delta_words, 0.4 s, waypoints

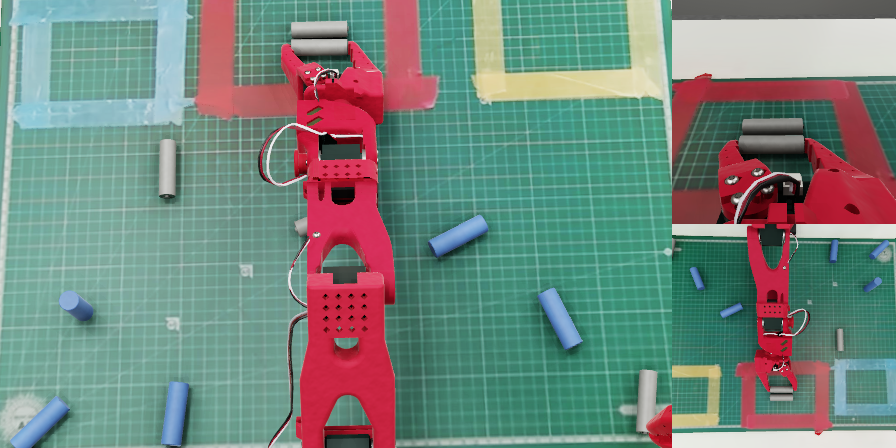R -15 856 393, -2 52 85, 100 1 1, 49. Camera 871, -1 96 26, 100 1 0

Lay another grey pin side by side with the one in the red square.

R left 1 down 1 away 3 tipaway 0 close 10
